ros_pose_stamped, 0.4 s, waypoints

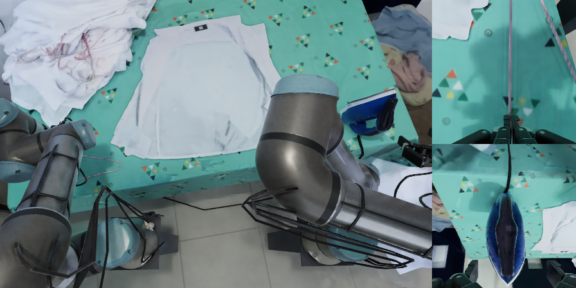R 262 -498 247, 77 21 -60, -24 97 3, 88. L 287 544 65, 0 0 -100, -99 17 0, 4. Camera -12 46 1013, 32 -1 -95, -2 -100 0
right_pose: {position: {x: 0.2625, y: -0.4978, z: 0.2471}, orientation: {x: -0.103, y: 0.887, z: 0.069, w: 0.445}}
right_gripper: {position: 0.0876}
left_pose: {position: {x: 0.2866, y: 0.5442, z: 0.0652}, orientation: {x: 0.645, y: -0.764, z: -0.001, w: 0.001}}
left_gripper: {position: 0.0040}

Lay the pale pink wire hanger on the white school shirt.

right_pose: {position: {x: 0.2625, y: -0.4978, z: 0.2470}, orientation: {x: -0.103, y: 0.887, z: 0.069, w: 0.444}}
left_pose: {position: {x: 0.3387, y: 0.4469, z: 0.1501}, orientation: {x: 0.788, y: -0.615, z: -0.001, w: 0.001}}
left_gripper: {position: 0.0000}
